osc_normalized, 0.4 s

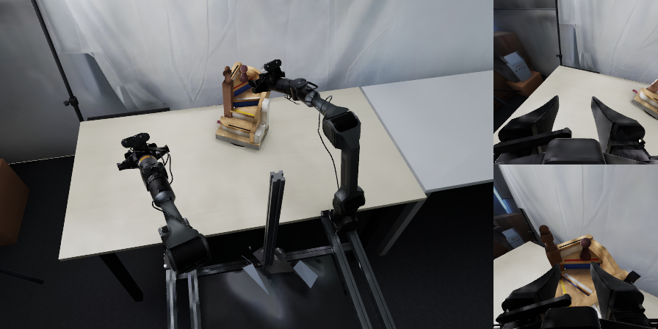R 531 -79 297, 79 53 -31, 55 -83 -4, 52. L 248 377 285, 86 29 -43, 31 -95 -1, 53. Camera -560 166 1146, 62 -12 -78, -18 -98 0

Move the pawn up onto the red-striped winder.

[-0.291, -0.054, -0.032, -0.031, 0.085, -0.026, -0.06, 0.000, 0.000, 0.000, 0.000, 0.000, 0.000, -0.10]
